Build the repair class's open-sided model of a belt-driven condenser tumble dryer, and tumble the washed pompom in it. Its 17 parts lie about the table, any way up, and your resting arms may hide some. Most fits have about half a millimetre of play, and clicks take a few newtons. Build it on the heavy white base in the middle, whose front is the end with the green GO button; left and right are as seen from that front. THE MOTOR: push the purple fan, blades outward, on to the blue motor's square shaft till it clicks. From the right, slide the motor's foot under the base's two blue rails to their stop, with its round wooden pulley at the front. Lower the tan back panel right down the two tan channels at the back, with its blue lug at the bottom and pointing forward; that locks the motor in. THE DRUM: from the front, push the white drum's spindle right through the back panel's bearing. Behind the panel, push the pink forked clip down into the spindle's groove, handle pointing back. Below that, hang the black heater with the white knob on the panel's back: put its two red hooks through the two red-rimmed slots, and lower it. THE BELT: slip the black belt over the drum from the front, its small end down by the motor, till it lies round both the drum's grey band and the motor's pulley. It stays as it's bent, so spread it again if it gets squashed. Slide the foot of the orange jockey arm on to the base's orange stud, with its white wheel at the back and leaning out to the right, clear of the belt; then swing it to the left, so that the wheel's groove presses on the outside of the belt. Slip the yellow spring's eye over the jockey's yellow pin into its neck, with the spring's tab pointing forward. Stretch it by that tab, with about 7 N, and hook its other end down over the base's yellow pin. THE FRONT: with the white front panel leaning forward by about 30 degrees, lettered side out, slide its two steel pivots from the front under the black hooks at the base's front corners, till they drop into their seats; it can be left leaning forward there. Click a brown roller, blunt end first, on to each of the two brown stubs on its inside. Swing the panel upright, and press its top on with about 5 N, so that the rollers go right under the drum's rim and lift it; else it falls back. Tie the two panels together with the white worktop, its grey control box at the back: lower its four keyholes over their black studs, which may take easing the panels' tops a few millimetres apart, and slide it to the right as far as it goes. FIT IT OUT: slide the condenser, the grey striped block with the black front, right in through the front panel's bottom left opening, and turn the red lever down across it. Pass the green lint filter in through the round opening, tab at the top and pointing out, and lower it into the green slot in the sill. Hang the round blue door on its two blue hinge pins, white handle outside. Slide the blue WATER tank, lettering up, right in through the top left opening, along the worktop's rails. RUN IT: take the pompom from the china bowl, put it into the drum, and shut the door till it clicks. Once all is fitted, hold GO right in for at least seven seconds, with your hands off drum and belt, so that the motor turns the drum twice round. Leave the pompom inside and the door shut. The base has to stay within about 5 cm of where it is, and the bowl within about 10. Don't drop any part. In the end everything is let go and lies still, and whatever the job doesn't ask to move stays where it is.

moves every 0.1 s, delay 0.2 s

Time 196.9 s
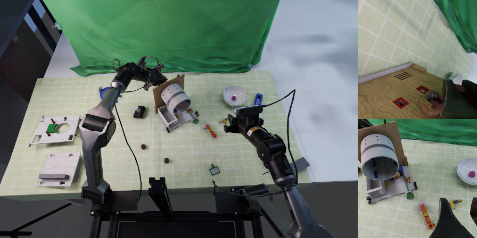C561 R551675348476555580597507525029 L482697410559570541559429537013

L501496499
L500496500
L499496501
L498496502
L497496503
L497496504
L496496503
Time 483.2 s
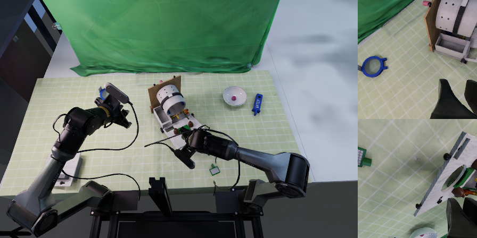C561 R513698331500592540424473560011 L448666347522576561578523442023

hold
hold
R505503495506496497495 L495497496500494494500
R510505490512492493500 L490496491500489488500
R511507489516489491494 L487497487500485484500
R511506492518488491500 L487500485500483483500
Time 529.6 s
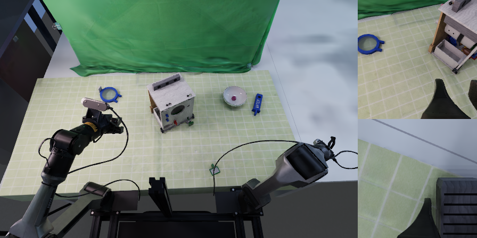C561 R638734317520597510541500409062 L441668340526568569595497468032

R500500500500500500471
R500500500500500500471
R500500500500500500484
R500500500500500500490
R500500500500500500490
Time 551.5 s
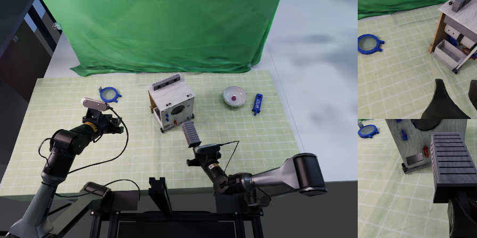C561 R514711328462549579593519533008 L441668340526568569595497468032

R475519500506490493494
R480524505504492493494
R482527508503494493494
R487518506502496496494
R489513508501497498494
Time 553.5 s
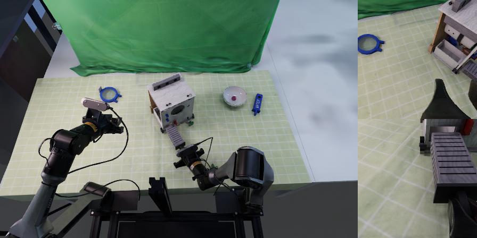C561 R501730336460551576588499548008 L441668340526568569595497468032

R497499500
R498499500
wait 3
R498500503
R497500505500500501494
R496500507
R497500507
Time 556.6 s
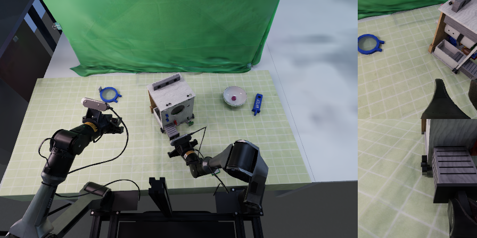C561 R494730347459551576588502547008 L441668340526568569595497468032

hold
R497500505
R494499510
R493499513
R494500511
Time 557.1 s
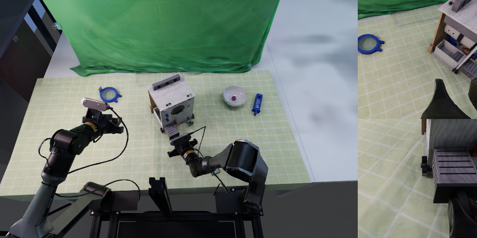C561 R494730348459551576588501547008 L441668340526568569595497468032

R495500509
R497499506
R497500506
R496500506
R496499507
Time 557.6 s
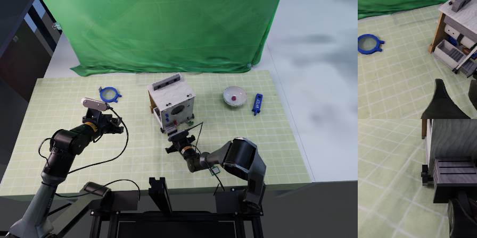C561 R492730352459551575588501548008 L441668340526568569595497468032

R496499507
R497500504
R499500502
hold
hold
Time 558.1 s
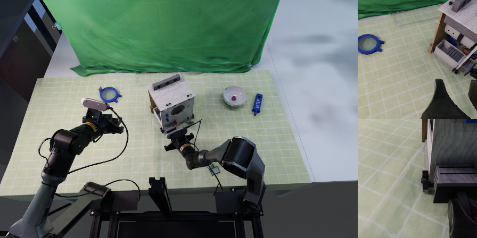C561 R490730355459551575588501547008 L441668340526568569595497468032

hold
R498500502501500500494
R497500505
R496499509
R495499511
R496499508
R496499507
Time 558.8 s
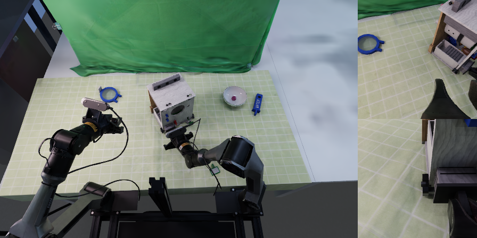C561 R489730357459551576588501548008 L441668340526568569595497468032

R496499507
R495499507
R496499507
R496499507
R497499506
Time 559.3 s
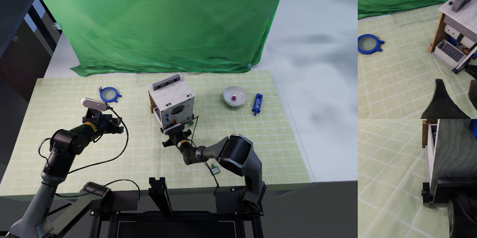C561 R488730360459551576588501547008 L441668340526568569595497468032

R497499506
R498499504
R498499502
hold
hold
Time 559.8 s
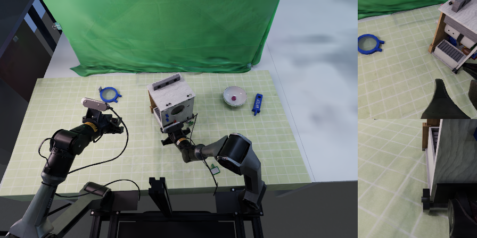C561 R487730362459551576588501548008 L441668340526568569595497468032

hold
R499499502
hold
hold
hold
R499499501500500500514
R499499501500500500511
R499500501500500500507
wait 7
R502499498
R503497495
R506494489
R508490483
R511485478500499500493
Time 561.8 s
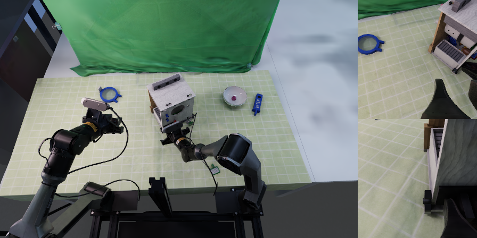C561 R486730362459550576588501548017 L441668340526568569595497468032

R512483475500498499493
R515473482501498498491
R518464489501497496494
R521469501503496493494
R523480509504495491500
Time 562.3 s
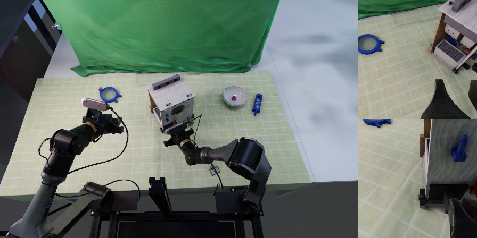C561 R491719357458548577588499548002 L441668340526568569595497468032

R523490512504495490500
R517496507503495492500
R511505501502495494500
R507512498501496496500
R506516496500497497500
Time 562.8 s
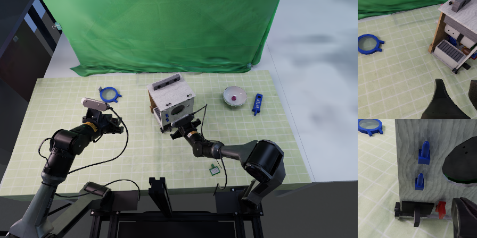C561 R498712364460546579585487551000 L441668340526568569595497468032

R505516497499498498500
R505516497499498498500
R505515497
R505515497499499497500
R505514497
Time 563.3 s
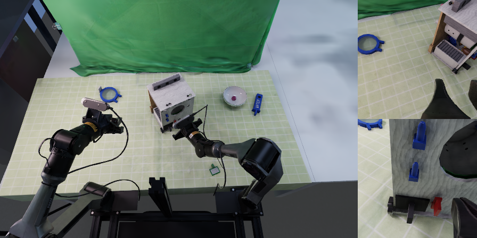C561 R500716365458545579584485553000 L441668340526568569595497468032

R504512496
R504510495
R503508494
R503507494
R503507494
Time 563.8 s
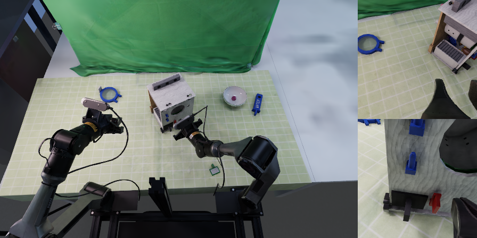C561 R500718365459545579583484553000 L441668340526568569595497468032

R503507494
R502505495
R500503496
R499501498
hold
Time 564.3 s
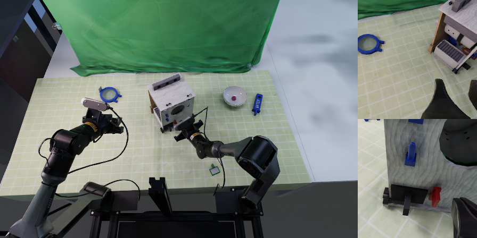C561 R501719364460547579583483553000 L441668340526568569595497468032

hold
R495502502501499500500
R491505504
R488506507
R485504509
R484499505
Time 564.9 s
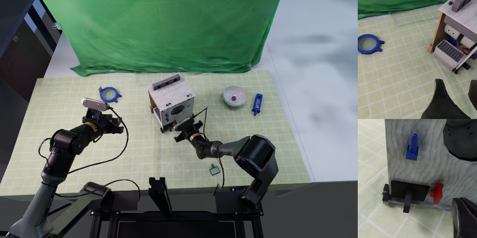C561 R500722365460548578583483553000 L441668340526568569595497468032

R485495501
R488494499
R490494499
R490495499
R490495499
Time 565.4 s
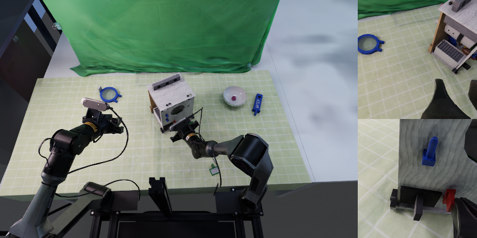C561 R496722365459548578583484553000 L441668340526568569595497468032

R489496499
R488497498
R488499497
R488500497
R489503497
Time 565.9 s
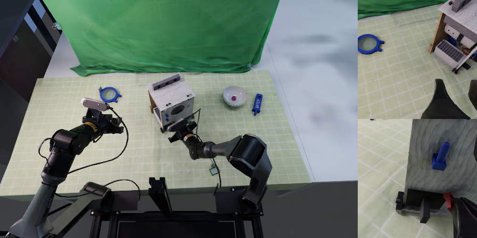C561 R494722364460547579583483553000 L441668340526568569595497468032

R490504498
R492509499
R494512500
R496509501
R496506500
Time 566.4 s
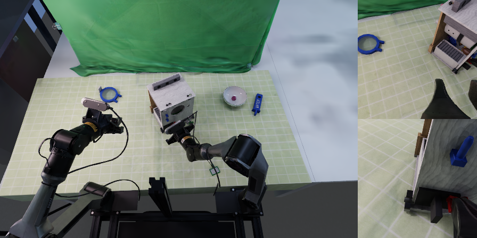C561 R491725363460546579583482553000 L441668340526568569595497468032

R497506499
R497506499
R498501499
R498495498
R498491498
R499487498
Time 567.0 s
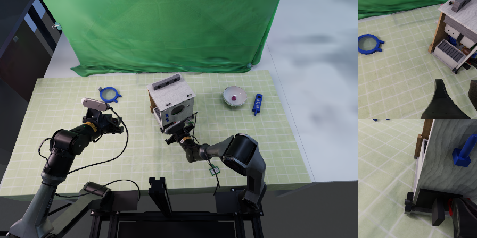C561 R491725363459545580583482552000 L441668340526568569595497468032

R502481491
R506476484
R510474479
R513478476
R509485484
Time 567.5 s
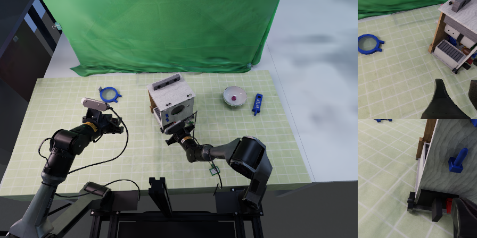C561 R492719359459546579583483553000 L441668340526568569595497468032

R505491492
R502495497
R501496498
R501496498
R501497499
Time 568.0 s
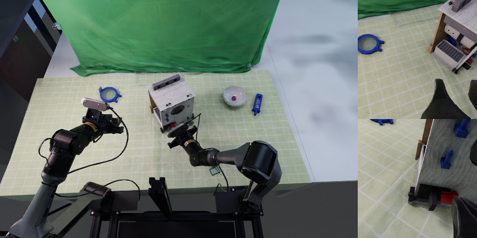C561 R494716355459546579583483553000 L441668340526568569595497468032

R501498500
hold
hold
hold
hold
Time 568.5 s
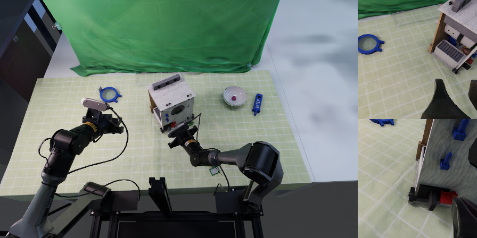C561 R494715355459546579583483553000 L441668340526568569595497468032

R497502499497498501514
R494503497494497502506
R488507492489494504500
R484509489485492506500
R482509486482491506507
R482508484480491505508
R488509482478492502509
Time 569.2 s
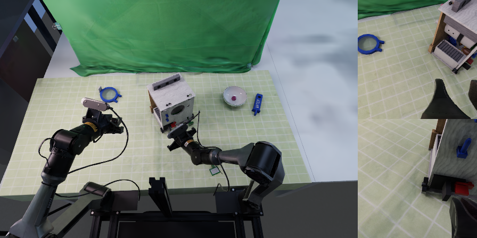C561 R491720350451557566578495562006 L441668340526568569595497468032

R492510482477493500505
R496510478477493499507
R498510475477492499505
R505509478479494497507
R511508482482495496505
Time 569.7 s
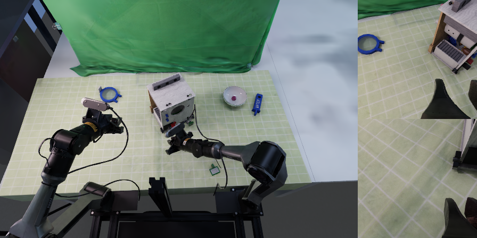C561 R489725340446575539572516568018 L441668340526568569595497468032

R517507484482498494506
R520507483483499492505
R525506483482501489500
R529505484483501487500
R533503486483503486500
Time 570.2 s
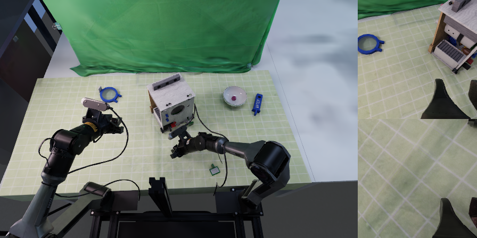C561 R496729331453587514571528565026 L441668340526568569595497468032

R536502487484504485500
R538500488485505483500
R540498489486505482500
R542496491487506482500
R543494492488507481500
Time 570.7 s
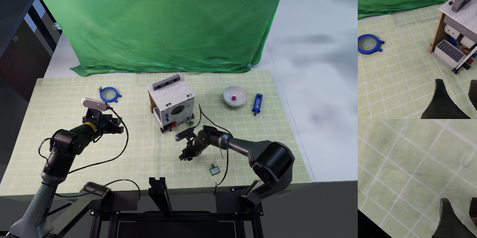C561 R510731324474596494579525556027 L441668340526568569595497468032

R541492493490507482500
R536492494492507484500
R530492496494507487500
R519494499497505491500
R515494501498504493500
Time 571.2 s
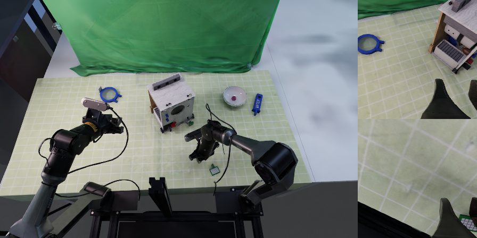C561 R526728320495598481587513547027 L441668340526568569595497468032

R514494502498504493500
R514494502498504493500
R513494501498503494500
R511495501499503495500
R510495502499503495500
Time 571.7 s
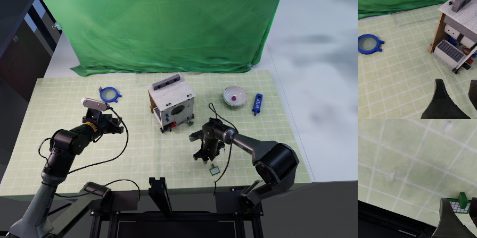C561 R531727319503597478590507543027 L441668340526568569595497468032

R510495502499503495500
R510495502499503495500
R508496502499503496500
R505497503500502497500
R502497504
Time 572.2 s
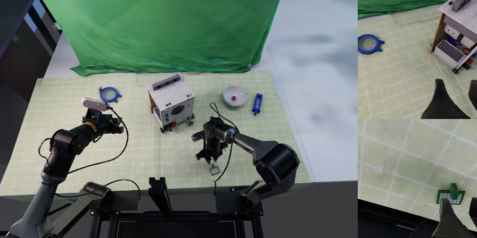C561 R535726318508597475591503541027 L441668340526568569595497468032

R501497504
R501498503
R501498503
R501499502
R501499502
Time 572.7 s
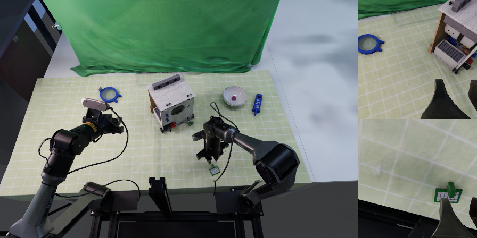C561 R535725319509597476591502541027 L441668340526568569595497468032

hold
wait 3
R501509498
R502516496500501500500
R502515496
R502517495
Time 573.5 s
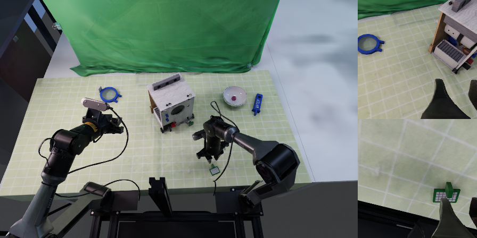C561 R535726319509597476592501540027 L441668340526568569595497468032

R502517495
R502518494
R501515495
R500513495
R500513495
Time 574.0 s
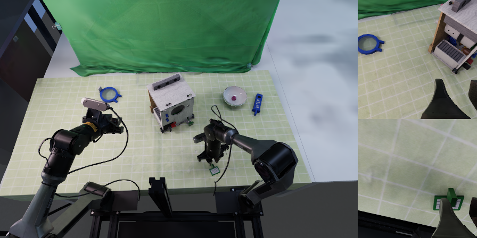C561 R537731318509597476592501539027 L441668340526568569595497468032

R500513495
R500513495
R500511495
R499509495
R499506496
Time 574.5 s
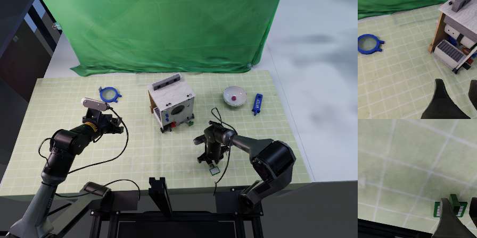C561 R537734318509597477592501539027 L441668340526568569595497468032

R499505496
R499505496
R499505496
R500504497
R499502498
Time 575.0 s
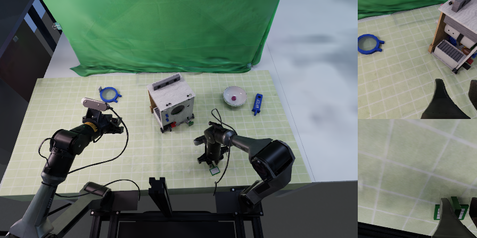C561 R537735317509597477592500539027 L441668340526568569595497468032

hold
hold
hold
hold
hold
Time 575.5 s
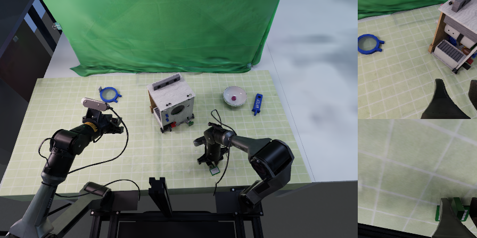C561 R537736317509597476592501539027 L441668340526568569595497468032

R501500500500500500473
R501500500500500500473
R500500500500500500488
R500500500500500500495
R500500500500501500495
R500500500500500500495
